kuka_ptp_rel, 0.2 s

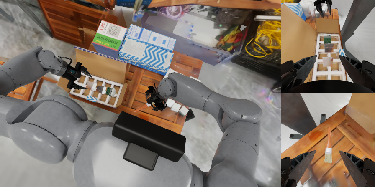R joints -35 -72 -22 -73 4 -1 48, 229 20 48, -33 27 -91, 63 78 0, 68. L joints 123 -16 -80 -82 -14 -25 -52, 193 372 126, 5 -57 -82, -100 -9 0, 66. Camera 71 18 1021, 19 7 -98, 38 -92 1

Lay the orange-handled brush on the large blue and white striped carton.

R: PTP_REL {A1 -0.94, A2 -0.87, A3 -0.12, A4 2.16, A5 0.00, A6 -0.66, A7 -0.68}
R: GRIP(46.4)
L: GRIP(67.2)
